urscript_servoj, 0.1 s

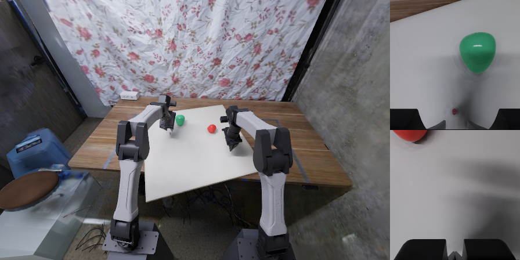R joints 12 126 107 -57 0 0, 431 -160 55, 23 5 -97, 20 -98 0, 0. L joints -5 134 119 -40 0 0, 554 202 66, 56 -5 -83, -8 -100 0, 32. Camera -120 0 712, 73 5 -69, 7 -100 0
servoj([0.2039, 2.1993, 1.8619, -0.9989, 0.0035, 0.0031]) # right
rq_move(255) # right
servoj([-0.0872, 2.3438, 2.0739, -0.7060, -0.0058, -0.0079]) # left
rq_move(144) # left

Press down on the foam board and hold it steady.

servoj([0.2054, 2.2095, 1.8632, -1.0115, -0.0041, 0.0000]) # right
rq_move(140) # left
